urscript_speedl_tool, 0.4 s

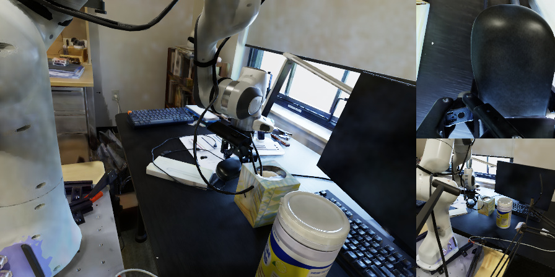R 150 428 676, 1 100 0, -65 0 76, 72. Camera 455, 6 43 90, 99 -14 0

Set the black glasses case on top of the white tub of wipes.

speedl(in_tool([-0.001, 0.002, -0.190, 0.00, 0.00, 0.00]), a=5)
rq_move(161)
